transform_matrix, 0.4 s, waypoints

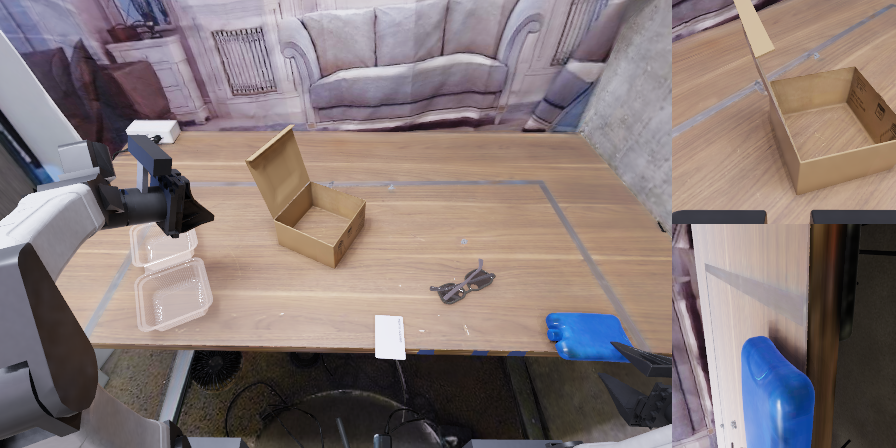R 178 -439 27, 92 -3 -40, -40 2 -92, 67. L 390 271 165, 63 -65 -42, -71 -70 1, 0. Camera -62 24 622, 69 1 -72, 1 -100 -1
right matrix: -0.030 -0.397 0.917 0.178 -1.000 0.017 -0.026 -0.439 -0.005 -0.918 -0.397 0.027; gripper: 0.067
left matrix: 0.306 -0.711 0.634 0.390 -0.290 -0.704 -0.649 0.271 0.907 0.014 -0.421 0.165; gripper: 0.000

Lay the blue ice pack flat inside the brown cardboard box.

right matrix: -0.033 -0.404 0.914 0.214 -0.999 0.028 -0.024 -0.439 -0.015 -0.914 -0.405 0.023; gripper: 0.066
left matrix: 0.302 -0.711 0.634 0.390 -0.287 -0.703 -0.651 0.270 0.909 0.015 -0.417 0.166
